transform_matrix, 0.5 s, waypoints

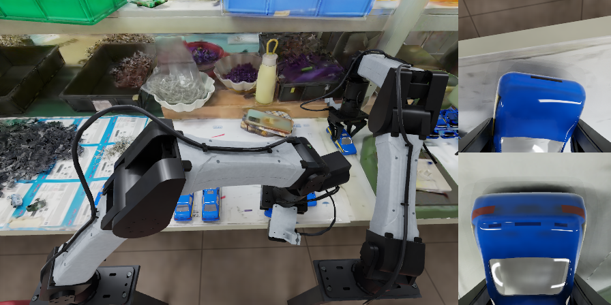R 423 -406 21, -25 -4 -97, 14 -99 0, 51. L 174 -135 31, 25 0 -97, 14 99 3, 56. Camera -79 0 549, 64 -2 -77, -3 -100 0
right matrix: 0.957 0.144 -0.251 0.423 0.139 -0.990 -0.039 -0.406 -0.254 0.003 -0.967 0.021; gripper: 0.051
left matrix: -0.958 0.139 0.251 0.174 0.143 0.990 -0.003 -0.135 -0.249 0.033 -0.968 0.031; gripper: 0.056

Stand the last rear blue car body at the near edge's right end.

right matrix: 0.958 0.201 -0.205 0.421 0.192 -0.979 -0.064 -0.398 -0.213 0.022 -0.977 0.070; gripper: 0.010
left matrix: -0.913 -0.331 0.238 0.182 -0.323 0.944 0.072 -0.084 -0.248 -0.011 -0.969 0.088; gripper: 0.015
